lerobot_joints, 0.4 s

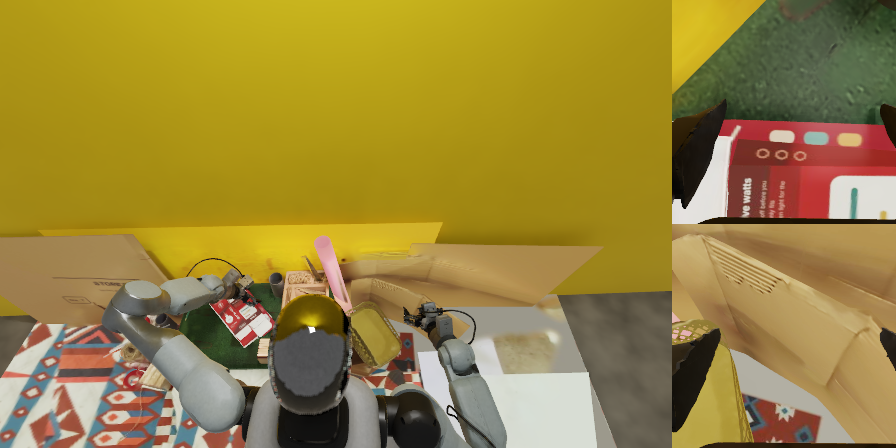R joints -100 44 55 128 47 -35 -5, 421 -324 174, 79 23 -57, 28 -96 0, 92. L joints -45 -33 125 -85 -86 6 16, 497 357 9, 34 -30 -89, -66 -75 0, 89. Camera -101 -47 1322, 62 4 -79, 6 -100 0
{"right_j1.pos": -100.5, "right_j2.pos": 43.8, "right_j3.pos": 55.2, "right_j4.pos": 127.6, "right_j5.pos": 46.9, "right_j6.pos": -34.9, "right_j7.pos": -5.5, "right_grip.pos": 100, "left_j1.pos": -44.8, "left_j2.pos": -33.1, "left_j3.pos": 125.4, "left_j4.pos": -84.6, "left_j5.pos": -85.6, "left_j6.pos": 6.1, "left_j7.pos": 16.1, "left_grip.pos": 97}

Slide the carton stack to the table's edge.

{"right_j1.pos": -100.5, "right_j2.pos": 43.8, "right_j3.pos": 55.2, "right_j4.pos": 127.6, "right_j5.pos": 46.9, "right_j6.pos": -34.9, "right_j7.pos": -5.5, "right_grip.pos": 100, "left_j1.pos": -48.7, "left_j2.pos": -28.7, "left_j3.pos": 125.8, "left_j4.pos": -88.7, "left_j5.pos": -87.3, "left_j6.pos": 19.9, "left_j7.pos": 11.7, "left_grip.pos": 98}
